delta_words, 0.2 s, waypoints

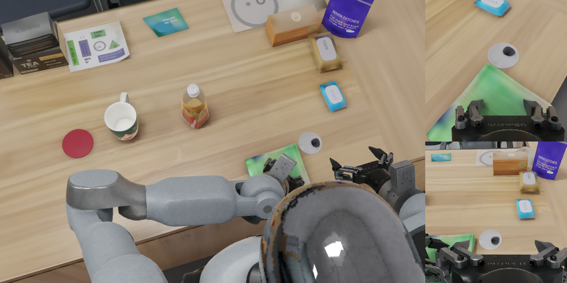R 335 1126 392, -24 67 70, 95 3 30, 102. L 207 1261 391, 35 81 47, 80 0 -60, 66. Camera 1288, 0 94 35, 100 0 0

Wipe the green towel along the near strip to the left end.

R right 0 open 1 L left 40 down 5 near 1 tipnear 1 tipleft 1 close 1
